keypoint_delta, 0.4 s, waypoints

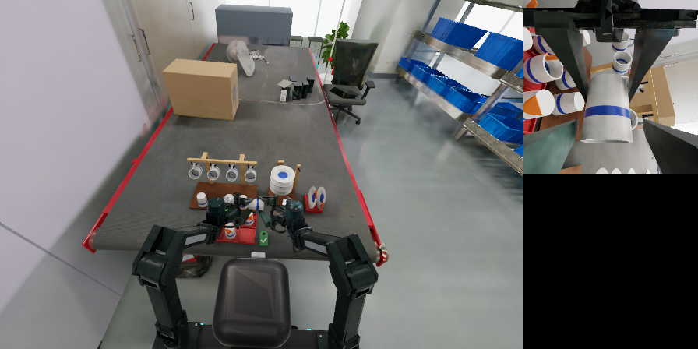R 21 731 521, -69 24 68, 2 -94 35, 68. L -19 736 525, 73 26 64, -3 94 -35, 46. Camera 930, 2 72 69, 100 -3 0

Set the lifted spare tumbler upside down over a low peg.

R500500500500505498500496501 L501498499507479502505514489
